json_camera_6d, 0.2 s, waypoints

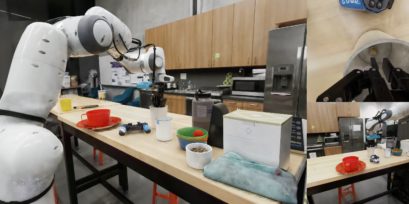R 30 59 990, 5 99 15, -47 -11 88, 17. Camera 294, -4 -99 -15
{"arm": {"position": [0.030, 0.059, 0.990], "rotation": [-0.883, 0.114, -0.455, -0.466, -0.115, 0.877], "gripper": 0.017}}

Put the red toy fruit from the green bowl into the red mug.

{"arm": {"position": [0.027, -0.006, 0.977], "rotation": [-0.883, 0.110, -0.456, -0.467, -0.118, 0.876], "gripper": 0.017}}
